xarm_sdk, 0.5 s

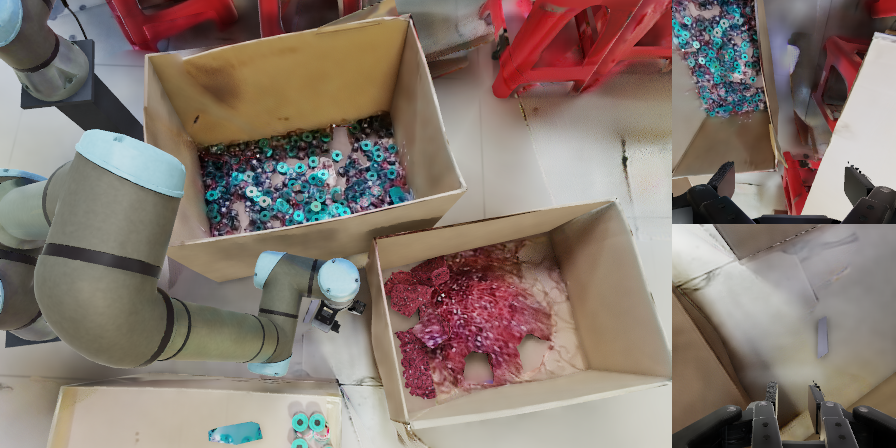R 585 -320 206, -2 -5 -100, -84 55 -1, 28. L 377 318 825, 49 -2 -87, 3 100 0, 88. Camera 571 -405 1304, 3 25 -97, 99 -12 0
right.set_servo_cartesian([584.8, -319.9, 206.2, -179.2, -2.9, -123.2])
right.set_gripper_position(274)
left.set_servo_cartesian([376.8, 318.3, 825.1, -179.7, 29.1, 178.6])
left.set_gripper_position(850)

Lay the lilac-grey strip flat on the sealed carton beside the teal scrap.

right.set_servo_cartesian([509.4, -319.7, 56.3, -180.1, -3.0, -121.0])
